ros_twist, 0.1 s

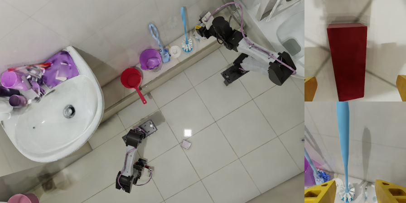R 304 -274 423, 84 21 -49, 25 -97 0, 44. L -198 581 -197, -11 12 -99, -61 77 16, 89. Camera -105 62 1665, 16 8 -98, -53 -83 -16

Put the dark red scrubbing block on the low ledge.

right_twist: {linear: {x: 0.000, y: 0.000, z: 0.000}, angular: {x: 0.00, y: 0.00, z: 0.00}}
right_gripper: {position: 0.045}
left_twist: {linear: {x: 0.001, y: -0.002, z: -0.006}, angular: {x: 0.00, y: 0.00, z: 0.00}}
left_gripper: {position: 0.090}
